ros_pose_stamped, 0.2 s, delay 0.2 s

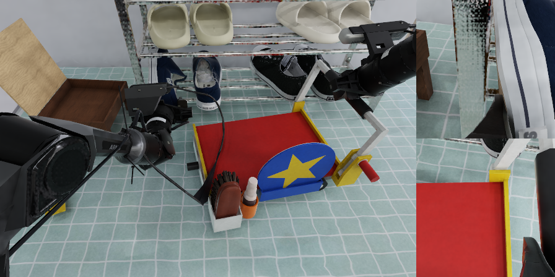R 450 -240 205, 56 10 -82, 19 -98 1, 26. L 555 156 102, 96 3 -27, 4 -100 3, 70. Camera 6 48 538, 69 0 -72, -1 -100 -1
right_pose: {position: {x: 0.4504, y: -0.2400, z: 0.2055}, orientation: {x: -0.950, y: -0.091, z: -0.298, w: 0.025}}
right_gripper: {position: 0.0258}
left_pose: {position: {x: 0.5550, y: 0.1559, z: 0.1020}, orientation: {x: -0.796, y: -0.026, z: -0.604, w: 0.001}}
left_gripper: {position: 0.0704}

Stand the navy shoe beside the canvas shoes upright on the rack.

right_pose: {position: {x: 0.4508, y: -0.2419, z: 0.2044}, orientation: {x: -0.951, y: -0.090, z: -0.297, w: 0.023}}
left_pose: {position: {x: 0.5586, y: 0.1492, z: 0.1157}, orientation: {x: -0.794, y: -0.096, z: -0.591, w: -0.108}}
left_gripper: {position: 0.0289}
